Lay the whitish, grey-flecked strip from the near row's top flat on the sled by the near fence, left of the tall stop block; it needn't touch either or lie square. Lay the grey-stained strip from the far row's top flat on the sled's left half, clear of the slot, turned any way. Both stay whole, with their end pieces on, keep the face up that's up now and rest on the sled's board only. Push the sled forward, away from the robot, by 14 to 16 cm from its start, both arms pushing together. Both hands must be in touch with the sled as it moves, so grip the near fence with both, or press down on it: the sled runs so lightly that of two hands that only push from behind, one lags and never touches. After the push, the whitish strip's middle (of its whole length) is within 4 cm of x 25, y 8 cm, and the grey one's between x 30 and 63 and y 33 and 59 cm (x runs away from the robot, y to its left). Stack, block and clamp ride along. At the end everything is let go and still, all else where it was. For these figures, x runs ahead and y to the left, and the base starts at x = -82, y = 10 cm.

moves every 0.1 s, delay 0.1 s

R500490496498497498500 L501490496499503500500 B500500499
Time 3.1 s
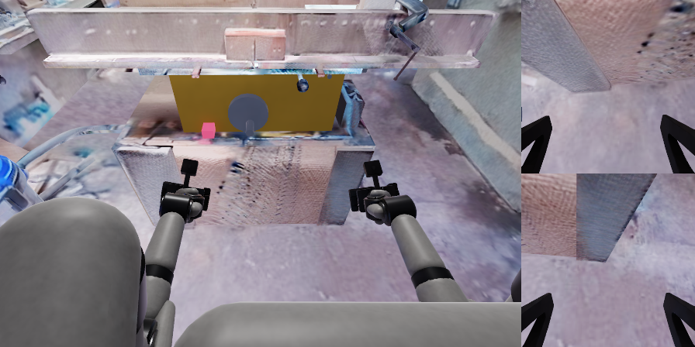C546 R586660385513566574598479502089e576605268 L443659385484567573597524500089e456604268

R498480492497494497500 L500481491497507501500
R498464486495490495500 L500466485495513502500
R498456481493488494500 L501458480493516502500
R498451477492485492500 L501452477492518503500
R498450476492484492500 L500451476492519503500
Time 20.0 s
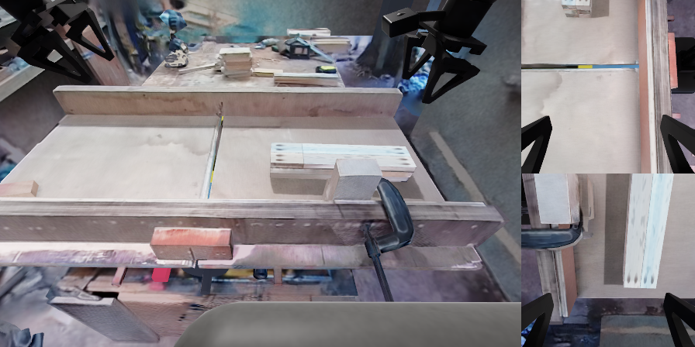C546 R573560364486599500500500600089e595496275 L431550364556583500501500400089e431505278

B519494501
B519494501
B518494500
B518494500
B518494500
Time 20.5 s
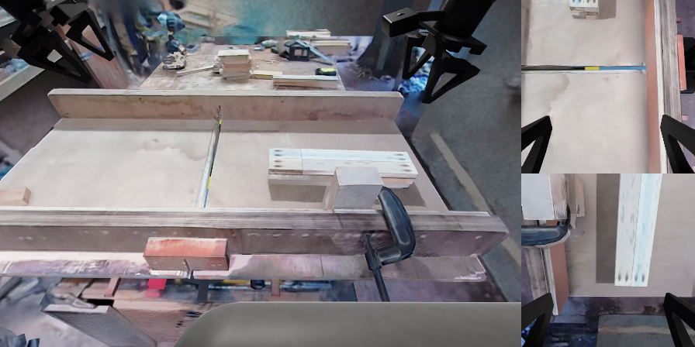C546 R573560364486599500500500600089e595496275 L431550364556583500501500400089e431505278

B519494500
B519494500
B519494500
B514495500
B509496500
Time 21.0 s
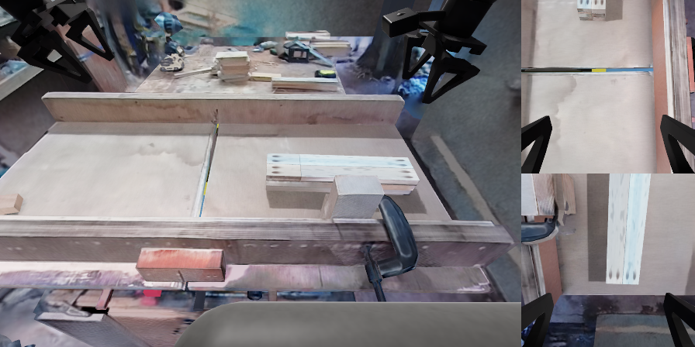C546 R573560364486599500500500600089e595496275 L431550364556583500501500400089e431505278

hold
hold
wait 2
R506508502500500500494 L508506502500501501500
R512516504500501499494 L516513503500501502500
R519526506500501498482 L524520505500501503500
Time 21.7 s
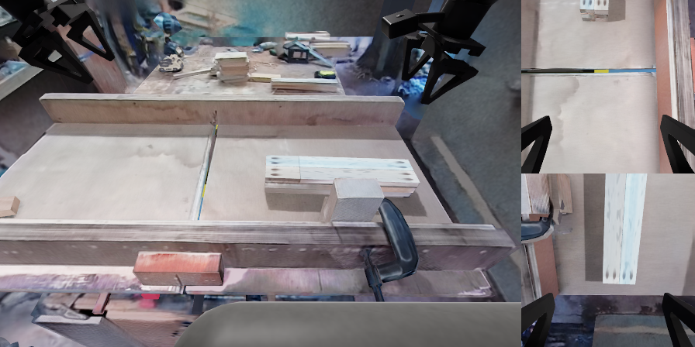C546 R573562365485599500500500600085e595497276 L432551364556583500500500400089e431505278

R523530507500501497486 L527521507500501504500
R522529507500501497493 L526519507501501504500
R521528507499501497486 L527519507501501504492
R520528508500500497485 L526520507501501504492
R521530508500500497491 L527521507500501505500
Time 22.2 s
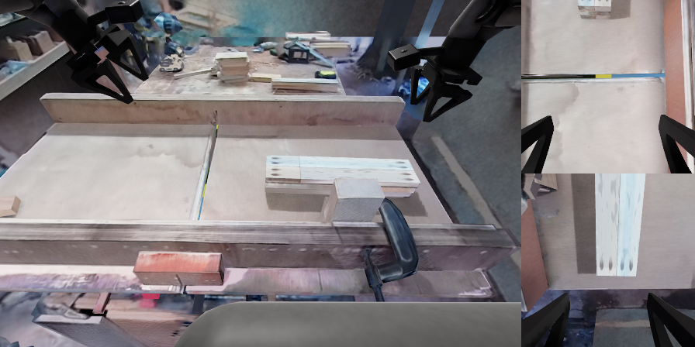C546 R584575368490599500502501600057e597502280 L443562367550586500500500400083e432505279

R514521505 L520514505500501503500
R514521505500500498486 L521513505500502503500
R516523508501500498486 L522517506501501504500
R521530508500501497492 L527523506500501504500
R514521504 L522515504
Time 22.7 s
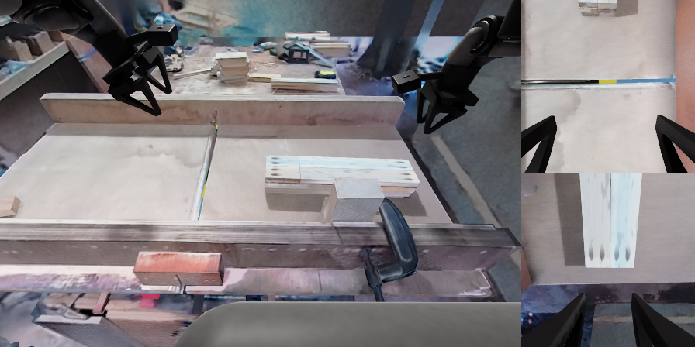C546 R593588371494600500503500600037e597508284 L453571370545589500499500400081e435506282

R512519506500499499485 L520514504501501503493
R516521510501499498485 L521520505501500504493
R522530509500501497492 L527524505500501504500
R513523503 L522516504500502502500
R510521504500500499489e503516507 L521518503499502503500
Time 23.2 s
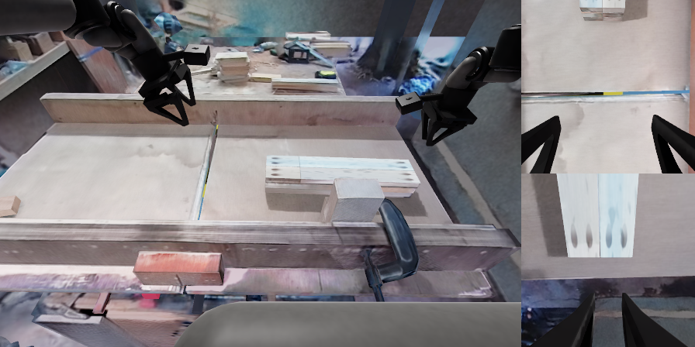C546 R602600374498600499504502600022e597516290 L464579373540591500498501400074e438507286

R512521508501500498488e502518508 L522523505500501505500
R517530505500500498493 L528526506500501505500e508510515
R512528499 L529524504499501504494e507511514
R503518500 L525520504500501502494
R499508503 L519516504500501502500
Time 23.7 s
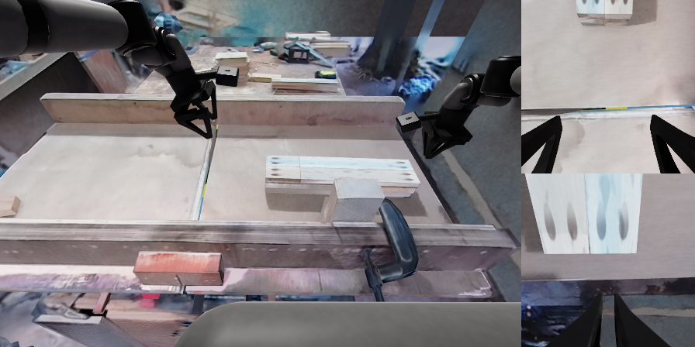C546 R607612375500600498505502600009e597524293 L474590375534594499497500400070e442511292

R499506504 L516513503500501502500
R501506501 L513510503
R501503501 L506505503
L503504503
R500498502 L503504504501499502500
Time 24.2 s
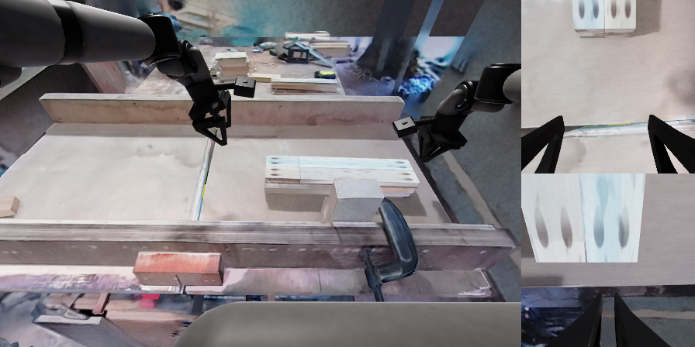C546 R607615376500600499504501600009e597526294 L480595376532595498496499400068e445513295

R500498502 L505505503
R500498502 L507505502
R500498501 L506506503501500501500
L505506503
L504504502
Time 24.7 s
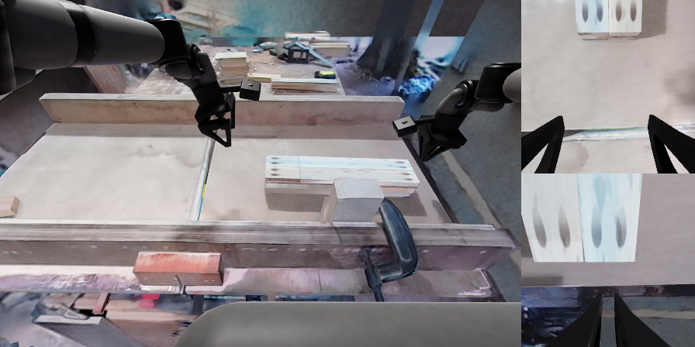C546 R607615376500600499504501600009e597526294 L483597377530595499496500400068e446514296

L500502501
L498501502
L499500502
hold
hold
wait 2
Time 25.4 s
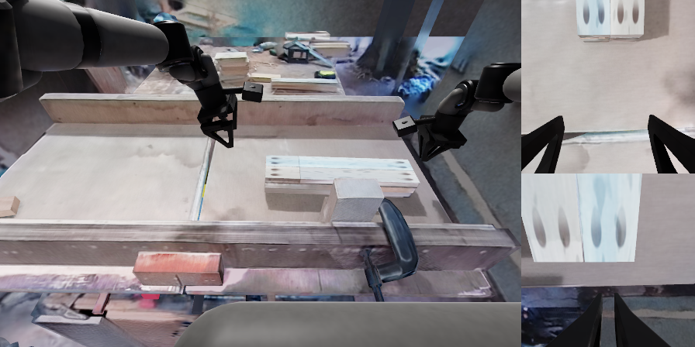C546 R607615376500600499504501600009e597526295 L484598377530595499496500400068e447515297

hold
R500509501
R500519501
R489522500
R477519499
R467508502
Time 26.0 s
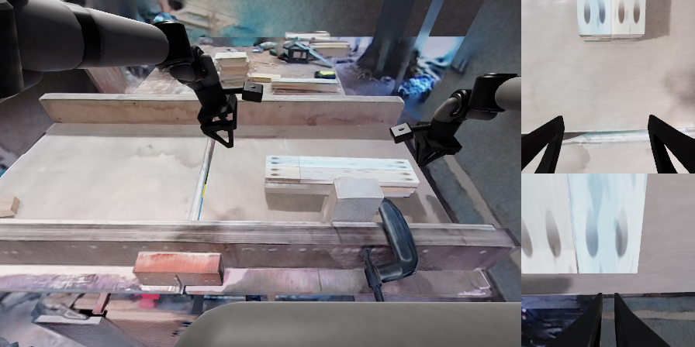C546 R606620376501600500504500600009e596529296 L484598377530595499496500400068e447515297

R462502502
R459501501
R458501502
R459500501
R460500501
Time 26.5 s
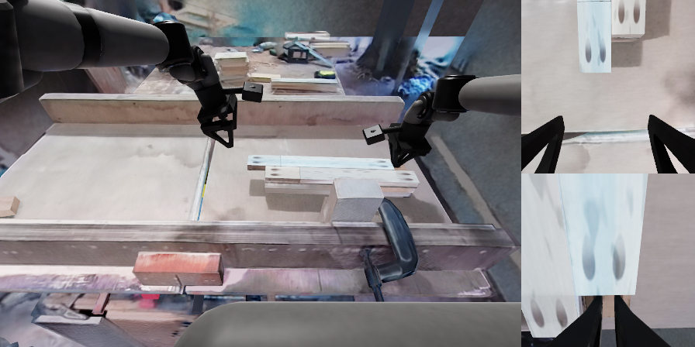C546 R591622377501600500504500600009e593528297 L484598377530595499496500400068e447515297

R460500501
R460500501
R460500500
R460500500
R464500500e491505507 L508504501
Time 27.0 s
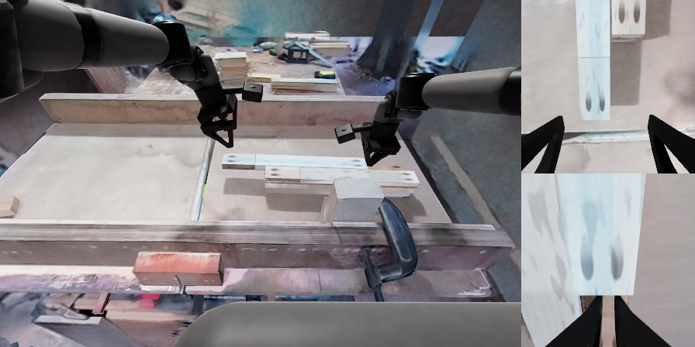C546 R573621379501600500504500600009e588528301 L483598377530595499496500400068e447515297

R466502499e492506506 L516508502
R484493498499501500514 L524512502
R499483497498501500514 L527512502
R505480489499501506529 L526511503
R508483482500502512522 L525511503
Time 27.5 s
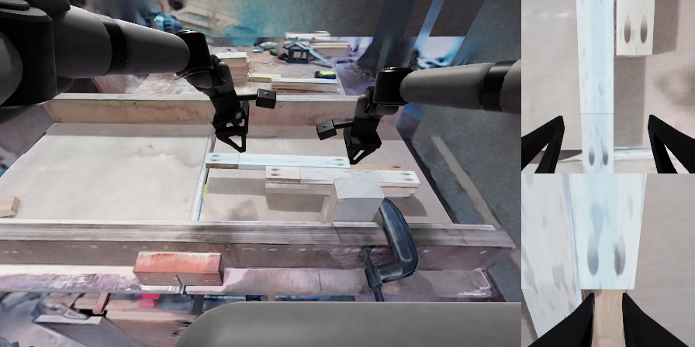C546 R562618379499600500503500600026e586527301 L492603378530596499496500400068e451518300

R509492486500502509513 L516507502
R509497488500502507517 L512508501
R501499487500501509516 L509509502
R499500485499500510509 L509511502
R504501489499501507500 L509508500
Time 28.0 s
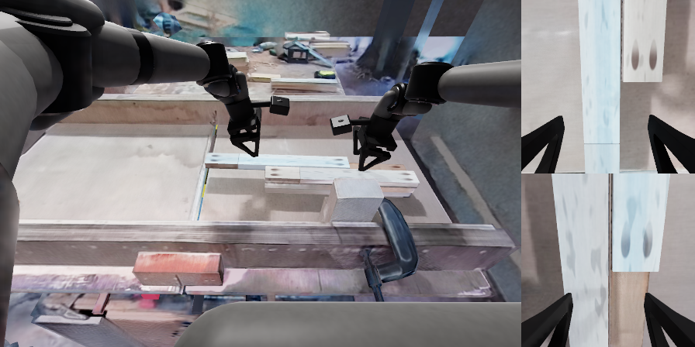C546 R563614372483598501503500600058e595524295 L498608379530596499496500400068e455521303

R503501493500502505508 L506506500
R500500495500501504508 L502505501
R498500494499500504505 L501506501
R500499495499501503500 L502506500
R500500495499501503500 L503506500
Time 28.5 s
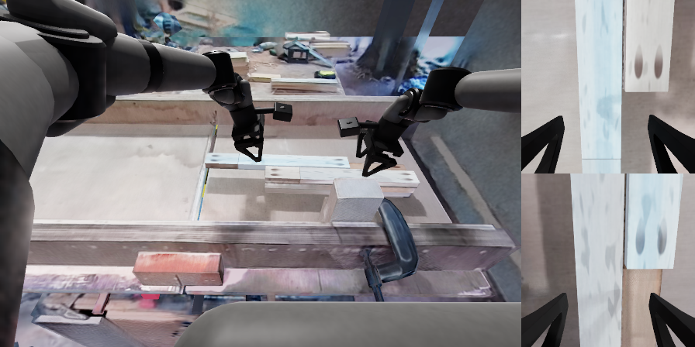C546 R564614369476597501504500600065e599524292 L500612379529596499496500400068e456524305

R500500495500501503500 L503506500
R499500496 L502503500
R500500498 L502500500
L501498501
L501498501
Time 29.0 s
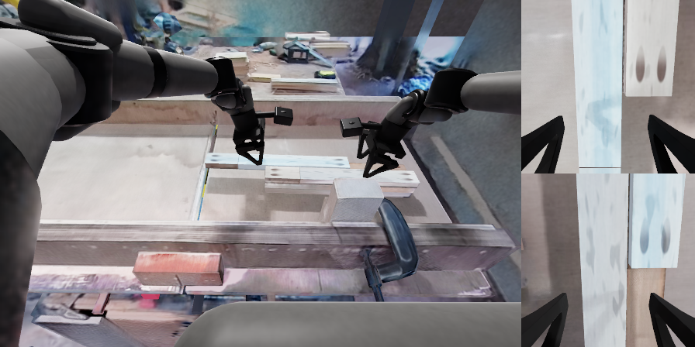C546 R565614368474596501504500600065e600524290 L500614379529596499497500400068e457525305

R499501498 L501498501
L502498500
L501499500
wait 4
R498505499 L500504502
R496511498 L500509505
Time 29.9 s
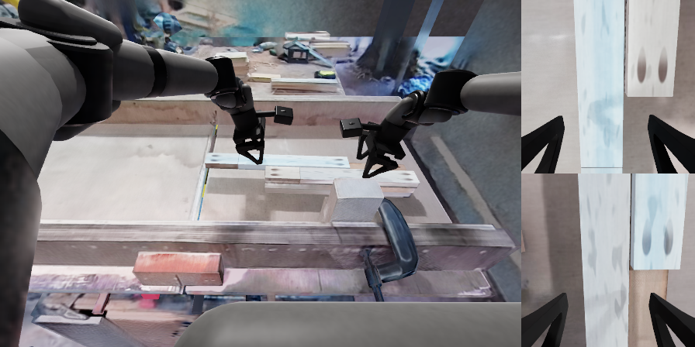C546 R564615368473596501505500600065e600524291 L501614380530596500496501400068e457525305

R496515498 L500514503
R497515499 L501515500
R498514500 L502515498
R500513501 L501514499
R500508501500498500464 L500508500500500500462
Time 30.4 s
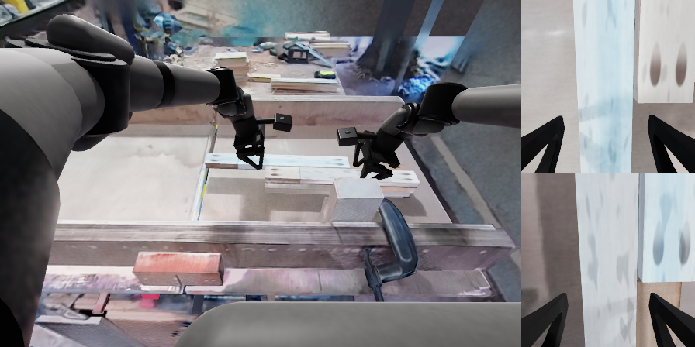C546 R563621367472596501506501600065e600527292 L501620381530596499496500400068e459529307

R499503501500498500464 L500503501500500500462
R500500501500499499477 L500499501500500500475
R499499501500500499488 L501499501500500500488
R499499501500499499488 L501498500500500500488
R499500500500499499488 L501499500500500500488
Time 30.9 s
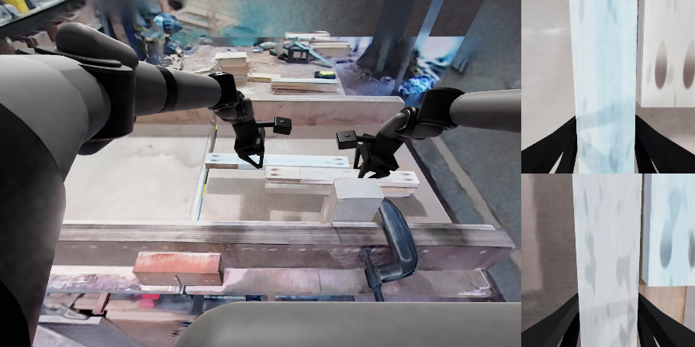C546 R563623367472596501505500600042e600528292 L500622381529596499496500400043e459531307

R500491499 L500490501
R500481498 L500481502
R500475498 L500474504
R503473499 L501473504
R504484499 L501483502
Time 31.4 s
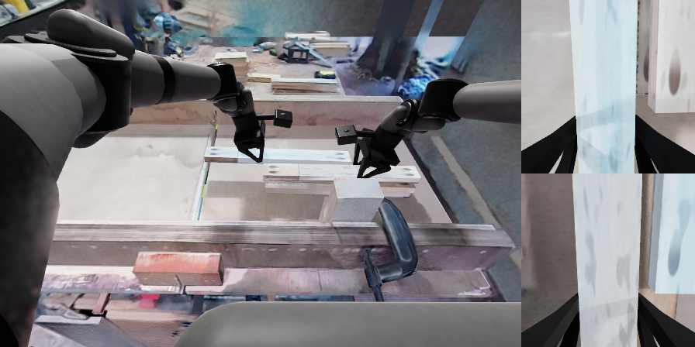C546 R562617366473596501503500600042e600525291 L500616382529596499496501400043e459528307

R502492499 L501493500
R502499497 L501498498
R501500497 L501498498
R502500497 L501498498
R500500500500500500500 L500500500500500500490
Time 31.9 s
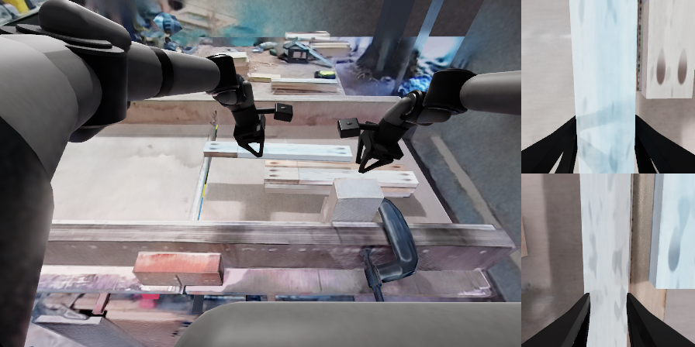C546 R562614367473596502503499600029e600523290 L500614383529596500496501400043e459526306

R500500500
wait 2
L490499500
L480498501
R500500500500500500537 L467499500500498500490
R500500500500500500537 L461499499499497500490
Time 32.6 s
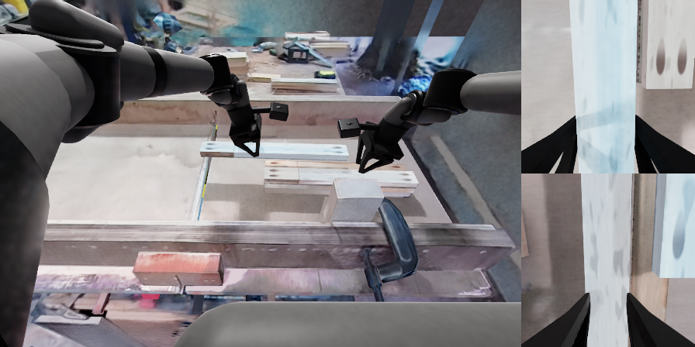C546 R562614367473596502503499600035e600523290 L497613383530595500496501400043e457526306

R500500500500500500524 L464499498499497501490
R500500500500500500506 L465501496499494501490
L464501494499492500490
L463500494500491500490
R499503499 L460499496501489500490
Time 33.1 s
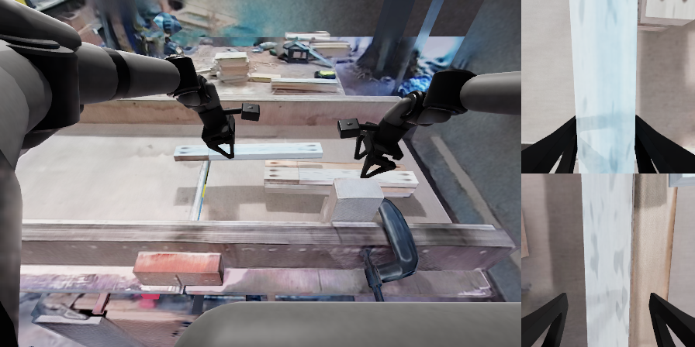C546 R562614367473596502503499600066e600523290 L480614381530595501505499400043e449525302

R498507499499500500500 L461499495501488500490
R498510499 L462500494501487500490
R498510500 L462500494501487501490e479498486
R499509501 L462500493501487501490e480499486
R500508502 L462501493501488500490
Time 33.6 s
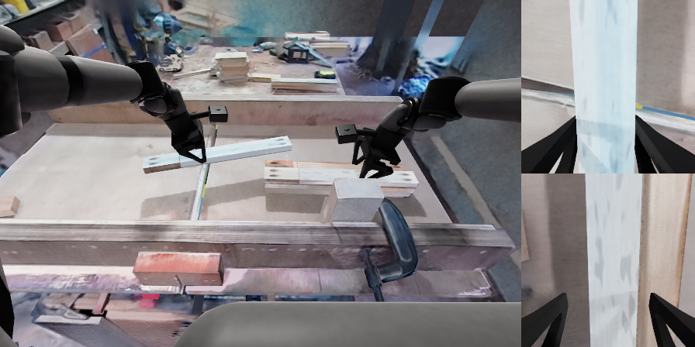C546 R562618366472596500503501600066e600525291 L461615378528596507526500403043e441523296

R500508502 L461502492500487500490
R499508502 L461503492500487500490
R499508502 L463503492500487501490
R498504502500500500464 L462503492500487501490
R498500502500500501464 L462503492500487500490
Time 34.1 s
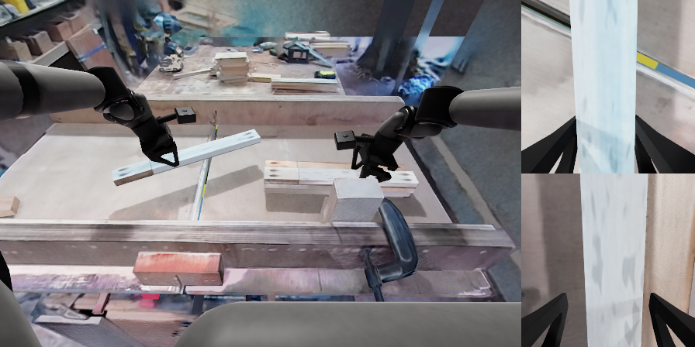C546 R562622365473596500504501600059e600527292 L443615375526596513546500411043e434523291

R498498502501499501477 L461503492500487500490
R499498502501499500488 L457502492501486501490
R499498501501500500488 L457501493501486501490
R499498502501500500488 L458500494501486501490
R500498502 L459501494501486501490
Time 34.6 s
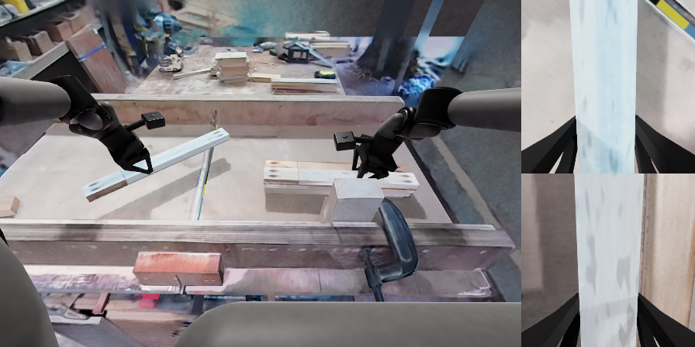C546 R562622366473596500504501600042e600528292 L426617371523596518563499422043e430524287

R500498502 L460501493500486501490e490506492
L459501492500487501490e490506493
R500491500 L462511490500489501490
R500485498 L470518491500490500490
R499482499 L479517495500493500490
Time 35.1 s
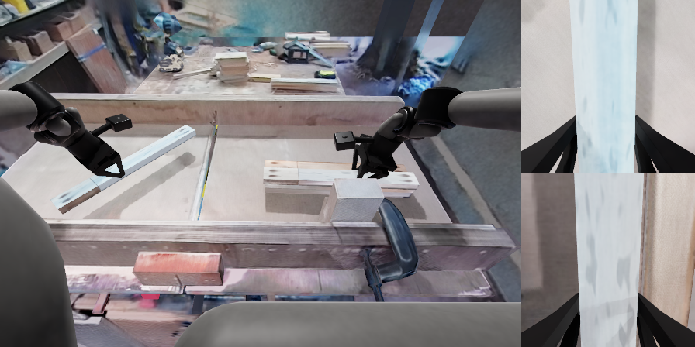C546 R561621365473596500503501600042e600527292 L408620367518596522578500438043e426526285

R502483500 L489514499500497500490
R503486498 L495512502
R501488496 L500514502501500500490
R501489497 L499512501
R501492497 L497507501
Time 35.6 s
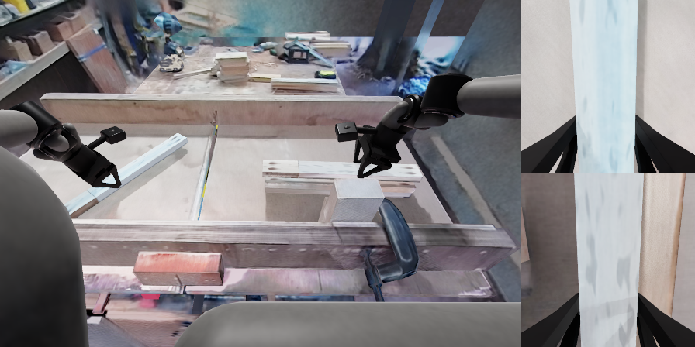C546 R561615366473596502503499600042e600523290 L404627366518596523581498442043e426532286

R501495498 L496504502
R501498498 L497504503
R501498498 L498506502
R501498498 L498507501
R501499497 L497506501
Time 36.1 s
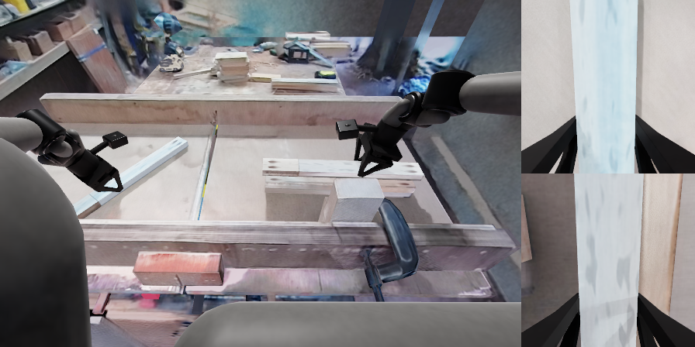C546 R561614365473596502503499600042e601522290 L404631366518596523581498442043e427534287

R501498499 L496503501
L497501501
L498500501
L498500501
L498501501
L498500501
hold
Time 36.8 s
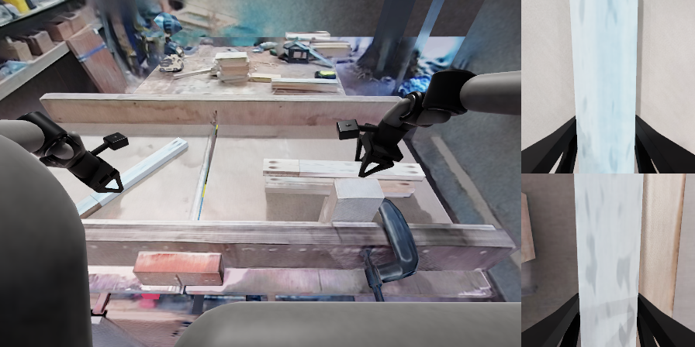C546 R562614365473596501504500600042e601522289 L404631366518596524581499442043e427535288

hold
hold
R490500499 L499500499500500501524
R480500498 L499500499500499501524
R467499498 L500499500500500500519
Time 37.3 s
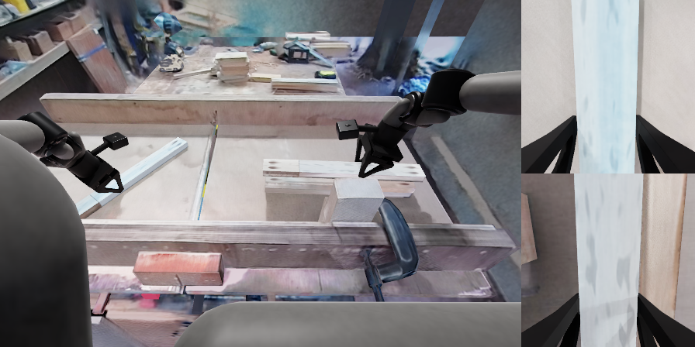C546 R561614364473596500505501600042e600522290 L403631367517596524582501442054e427535288

R458499499
R464498500
R466498500501498501490 L501492499
R465499500 L501484499
R467498501 L501482500
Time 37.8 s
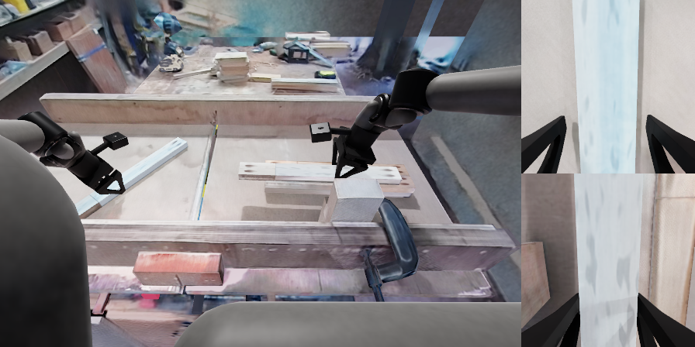C546 R546614362473596499504502600042e596523294 L403630367516596524581501442065e427534287

R461497500 L501473498500501500500
R462498500 L503467493498503500500
R464498500 L503465494499503500500
R462498499 L504467489499507501508
R462499499e485512513 L509473478498512502508
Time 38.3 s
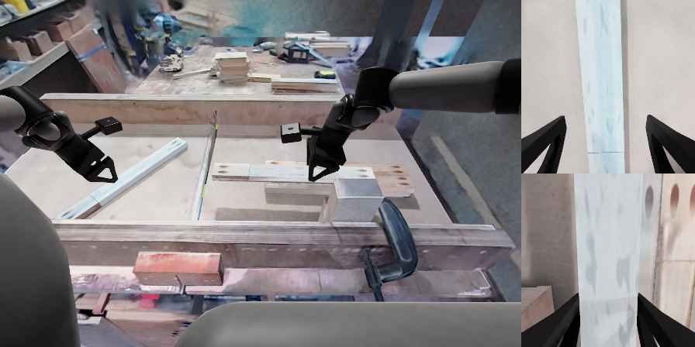C546 R529614361473596499504502600042e589525299 L404617365516596523578502438066e425525282

R465500499501498501490e486512511 L508478479498511502505
R463501498 L507475481498511502507
R463501499 L508474478498513503507
R465499500 L509478481498512502505
R464499499 L507477481498512502507
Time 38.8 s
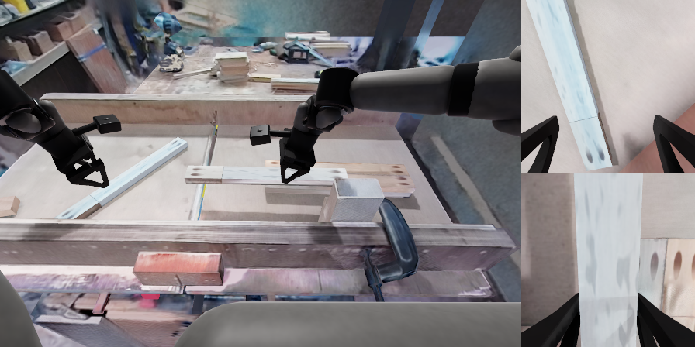C546 R513614360473596499502502600042e582529304 L409607354516598515564501423077e423515272

R463500499 L509476478498513503507
R466500499 L510478480498512502505
R464499491 L507481480499512503505
R466500486 L507485475498514504500
R473500487 L507489479498511502500
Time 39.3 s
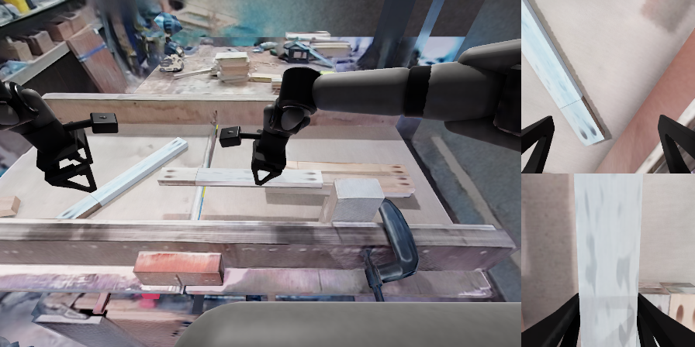C546 R498614357473596499503502600042e573532308 L412599343512599508546501411085e422508261

R480500478 L504492481499512503500
R488501472 L503498475499515504500
R492502477 L504501479498511502500e496499481
R498510484e505516500 L502500479499510503500
R500517485e506521499 L503502473499515505500
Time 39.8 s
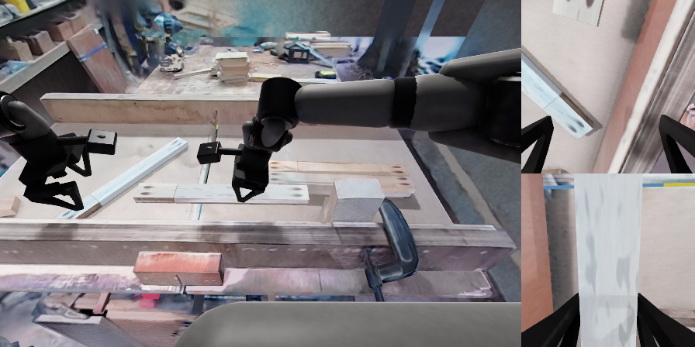C546 R490614346472596498501502600042e571536309 L414597333508600504526502403086e422505252

R499525486 L505506467498517505500
R498524492 L501501475499513504500
R498517499 L501498485500508502500
R495513501 L502498490499506501500
R493511501502499501490 L502500491499505501500
